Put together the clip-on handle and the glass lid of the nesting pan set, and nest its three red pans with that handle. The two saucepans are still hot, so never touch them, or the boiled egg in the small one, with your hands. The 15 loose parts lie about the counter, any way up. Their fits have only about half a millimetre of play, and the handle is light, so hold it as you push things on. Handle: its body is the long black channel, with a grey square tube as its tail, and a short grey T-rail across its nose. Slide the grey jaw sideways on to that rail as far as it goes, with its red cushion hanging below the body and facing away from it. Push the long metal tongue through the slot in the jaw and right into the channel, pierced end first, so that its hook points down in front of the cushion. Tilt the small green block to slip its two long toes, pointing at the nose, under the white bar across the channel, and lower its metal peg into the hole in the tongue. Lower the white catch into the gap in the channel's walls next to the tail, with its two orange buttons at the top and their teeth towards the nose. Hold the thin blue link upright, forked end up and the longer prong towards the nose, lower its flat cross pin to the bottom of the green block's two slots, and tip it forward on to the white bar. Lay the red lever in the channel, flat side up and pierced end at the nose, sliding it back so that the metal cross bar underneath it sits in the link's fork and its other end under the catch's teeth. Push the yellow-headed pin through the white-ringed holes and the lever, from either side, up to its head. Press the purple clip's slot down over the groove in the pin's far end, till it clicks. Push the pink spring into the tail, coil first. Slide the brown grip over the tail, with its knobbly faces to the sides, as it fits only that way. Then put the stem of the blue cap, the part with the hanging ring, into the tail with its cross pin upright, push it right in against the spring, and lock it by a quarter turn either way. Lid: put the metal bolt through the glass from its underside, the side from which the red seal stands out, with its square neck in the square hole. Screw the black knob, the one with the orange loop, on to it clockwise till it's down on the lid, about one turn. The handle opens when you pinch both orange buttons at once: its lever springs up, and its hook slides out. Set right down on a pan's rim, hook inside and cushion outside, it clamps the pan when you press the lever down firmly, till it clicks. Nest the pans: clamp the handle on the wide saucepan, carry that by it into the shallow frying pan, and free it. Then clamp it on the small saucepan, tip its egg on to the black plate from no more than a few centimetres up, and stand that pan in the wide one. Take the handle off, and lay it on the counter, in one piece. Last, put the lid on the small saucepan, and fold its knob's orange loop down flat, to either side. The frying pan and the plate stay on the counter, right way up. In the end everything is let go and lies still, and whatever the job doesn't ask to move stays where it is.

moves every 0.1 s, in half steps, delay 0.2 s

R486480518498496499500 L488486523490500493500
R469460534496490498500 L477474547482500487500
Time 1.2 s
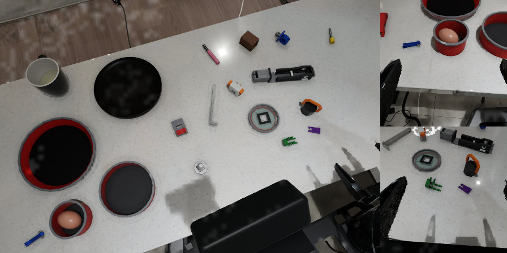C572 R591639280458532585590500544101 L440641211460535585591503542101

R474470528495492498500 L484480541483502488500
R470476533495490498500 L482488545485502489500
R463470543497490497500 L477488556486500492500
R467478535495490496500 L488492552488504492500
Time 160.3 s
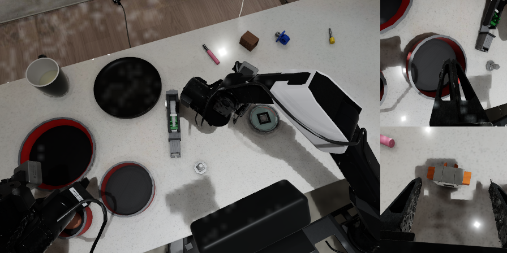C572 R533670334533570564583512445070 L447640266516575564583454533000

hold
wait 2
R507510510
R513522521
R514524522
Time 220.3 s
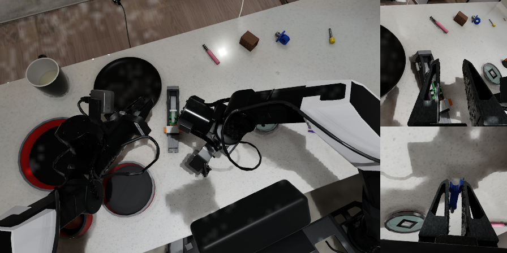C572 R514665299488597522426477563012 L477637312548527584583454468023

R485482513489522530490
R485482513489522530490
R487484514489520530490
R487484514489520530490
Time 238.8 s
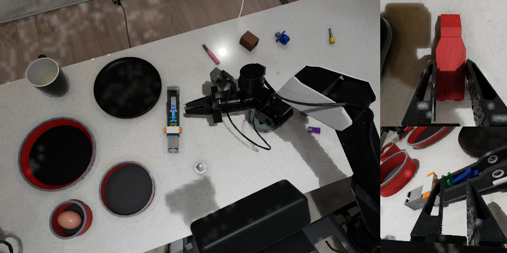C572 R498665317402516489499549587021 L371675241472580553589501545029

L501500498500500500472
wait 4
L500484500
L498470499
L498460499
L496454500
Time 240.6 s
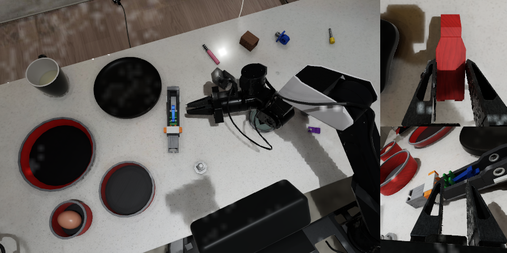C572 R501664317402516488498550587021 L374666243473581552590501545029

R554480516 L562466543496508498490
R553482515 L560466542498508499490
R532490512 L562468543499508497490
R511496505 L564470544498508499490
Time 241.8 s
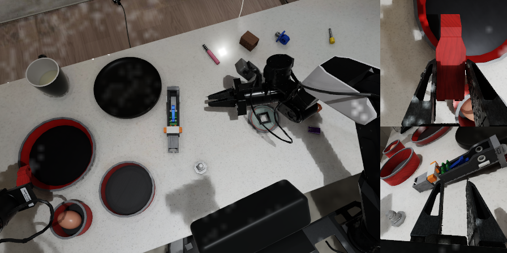C572 R513660320402516489499549587021 L410652267484585550595499532029

L569488546500510500490
L568492544498510499490
L569496542498510499490
L568496544498508499490
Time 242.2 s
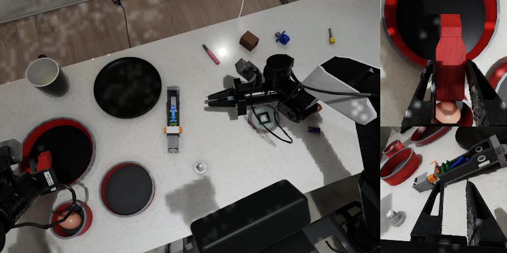C572 R513660320402516489499549587021 L421650274486586550596500527029

L568496544501508498490
L568496544500510500490
L569496542500510500490
L569496542500508500490
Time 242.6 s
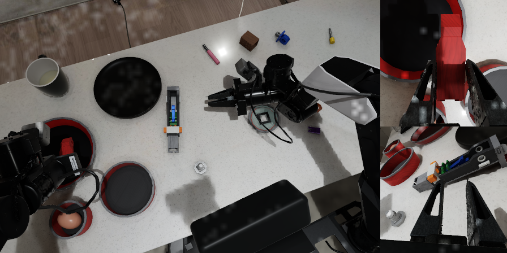C572 R513660320402516489499549587021 L433649282488586550597500523029

L568498544500508500490
L570500545500508500490
L569502542500508500490
L569504542502510501490
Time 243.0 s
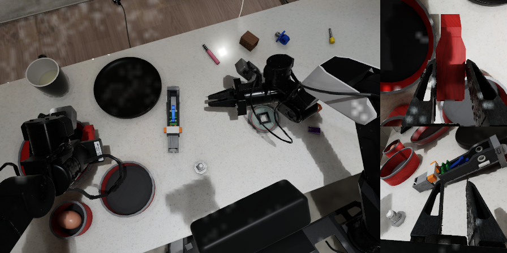C572 R513660320402516489499549587021 L445648290490585551598500519029

L569506542502508501490
L567508541502508501490
L569510542502508501490
L569512542502508501490
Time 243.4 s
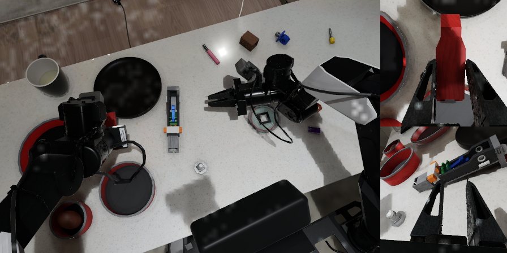C572 R513660320402516489499549587021 L457649298492585553599501514029

L567512541502508501490
L568516539502506501490
L567518541504506502490
L566520538504508500490
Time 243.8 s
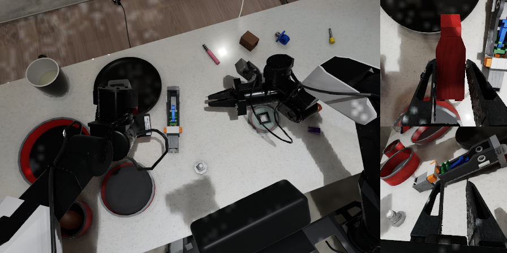C572 R513660320402516489499549587021 L470651307494584555600501509029

L561522536503508499490
L552520530502506501490
L543516526
L536514518502504501490
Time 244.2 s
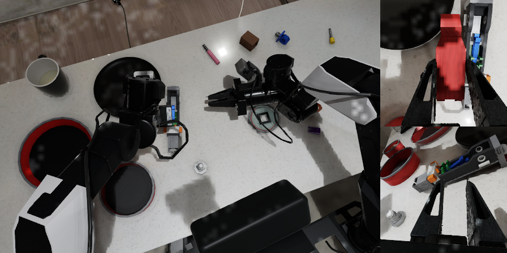C572 R513660320402516489499549587021 L480654313497582556600501505029

L528510517
L521508512504502502490
L517510510
L515512507
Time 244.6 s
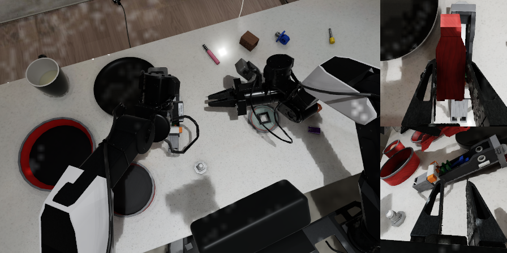C572 R513660320402516489499549587021 L485656316497582557600501503029

L513514506
L512512508
L510512507
L509510504
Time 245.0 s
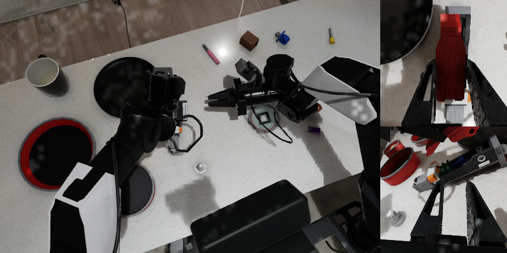C572 R513660320402516489499549587021 L487658318497582558600501503029

L507504503
L504500502
hold
hold
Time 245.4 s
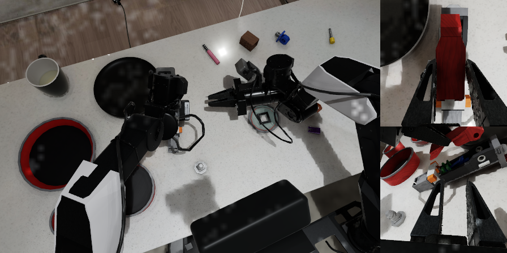C572 R513660320402516489499549587021 L487660318497581558600501503029

hold
L501504498498502490490
L498508499496504480490
L496510500494504475490
L488508503495500478490
L492508503495502478490
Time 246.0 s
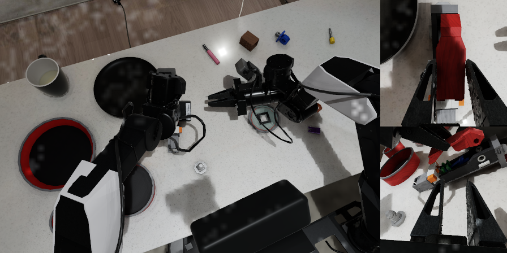C572 R513660320402516489499549587021 L489661318508582556600491499029

L497508501493502477490
L494508499495500487490
L491504500
L496502498
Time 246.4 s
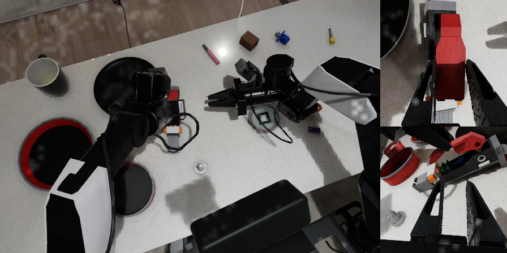C572 R513660320402516489499549587021 L489662318520583553597477499029

hold
hold
hold
L497504501
L497504503500502500490
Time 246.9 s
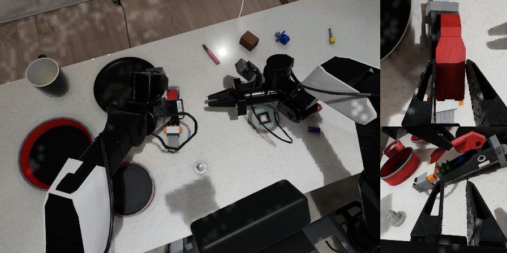C572 R513660320402516489499549587021 L488662318520583553597477499029

L499506502
L500508500
L500510500
L498510499
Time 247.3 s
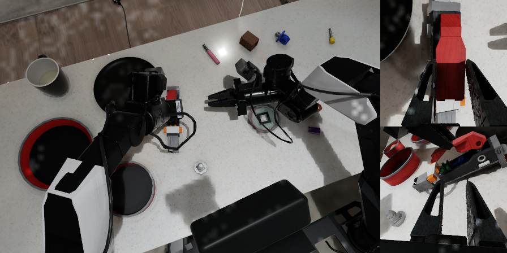C572 R513660320402516489499549587021 L488662319521582553597477499029

L496504500
L496500500
L500500500499500506490
L504502500499500513490
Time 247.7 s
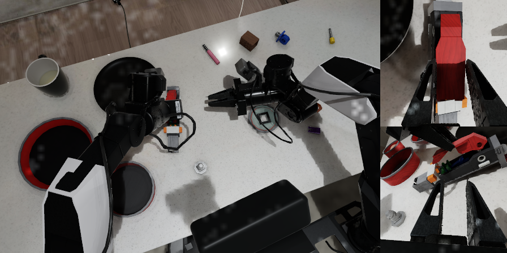C572 R513660320402516489499549587021 L488663319521582553597477499029

L506502501500498515490
L512504499500500515490
L512502499500500515490
L512502499498500514490
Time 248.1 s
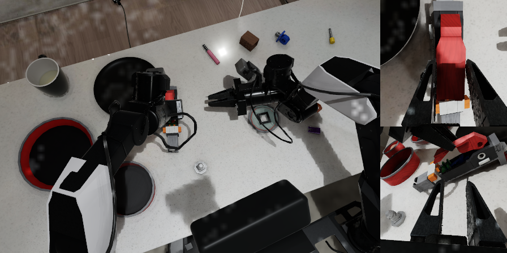C572 R513660320402516489499549587021 L487664319512584553599486500029

L512504499498500514490
L512504499500500515490
L512504499501500513490
L512502499500502511490
